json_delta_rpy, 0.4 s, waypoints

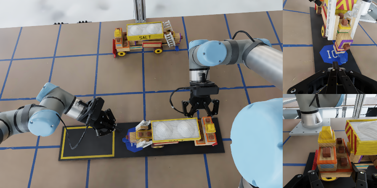R 368 -227 79, -85 0 -53, 0 100 0, 65. L 362 107 55, -32 -71 -63, -95 21 24, 0. Camera 197 -27 807, 40 4 -92, -3 -100 -6

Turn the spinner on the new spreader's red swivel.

{"right": {"position": {"x": 0.0, "y": 0.1, "z": 0.1}, "grip": 0.27}, "left": {"position": {"x": -4.7, "y": -10.1, "z": -9.1}, "rotation": {"roll": 0.0, "pitch": 0.1, "yaw": 0.0}}}
